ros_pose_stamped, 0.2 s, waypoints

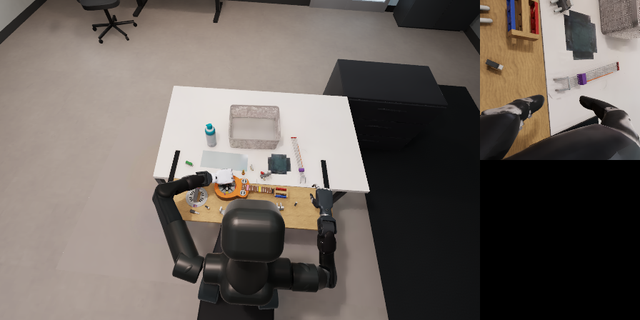R 428 -323 177, 62 33 -71, 77 -7 64, 36, tips -17 91 168, -16 149 178, -33 104 137, -39 104 115, -53 104 115. L 502 134 55, 9 3 -100, 12 -99 -2, 26, tips 42 109 148, 41 162 145, 50 116 106, 63 116 91, 86 113 82. Camera -88 29 1286, 52 3 -86, 8 -100 2
right_pose: {position: {x: 0.4282, y: -0.3233, z: 0.1770}, orientation: {x: 0.635, y: 0.673, z: 0.360, w: 0.119}}
right_gripper: {position: 0.0357}
right_thumb: {thumb_x: -0.0167, thumb_y: 0.0913, thumb_z: 0.1680}
right_index: {index_x: -0.0160, index_y: 0.1495, index_z: 0.1780}
right_middle: {middle_x: -0.0334, middle_y: 0.1044, middle_z: 0.1367}
right_ring: {ring_x: -0.0389, ring_y: 0.1042, ring_z: 0.1153}
right_little: {little_x: -0.0535, little_y: 0.1039, little_z: 0.1147}
left_pose: {position: {x: 0.5016, y: 0.1339, z: 0.0546}, orientation: {x: -0.997, y: -0.058, z: -0.046, w: 0.012}}
left_gripper: {position: 0.0261}
left_thumb: {thumb_x: 0.0417, thumb_y: 0.1086, thumb_z: 0.1475}
left_index: {index_x: 0.0414, index_y: 0.1620, index_z: 0.1455}
left_middle: {middle_x: 0.0499, middle_y: 0.1163, middle_z: 0.1063}
left_ring: {ring_x: 0.0626, ring_y: 0.1157, ring_z: 0.0911}
left_little: {little_x: 0.0856, little_y: 0.1133, little_z: 0.0820}

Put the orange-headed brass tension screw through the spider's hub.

right_pose: {position: {x: 0.4504, y: -0.2736, z: 0.1587}, orientation: {x: 0.652, y: 0.665, z: 0.361, w: 0.054}}
right_gripper: {position: 0.0232}
right_thumb: {thumb_x: -0.0167, thumb_y: 0.0921, thumb_z: 0.1678}
right_index: {index_x: -0.0157, index_y: 0.1442, index_z: 0.1774}
left_pose: {position: {x: 0.4933, y: 0.1474, z: 0.0859}, orientation: {x: -0.993, y: -0.103, z: -0.046, w: -0.020}}
left_gripper: {position: 0.0316}
left_thumb: {thumb_x: 0.0417, thumb_y: 0.1092, thumb_z: 0.1473}
left_index: {index_x: 0.0413, index_y: 0.1612, index_z: 0.1453}
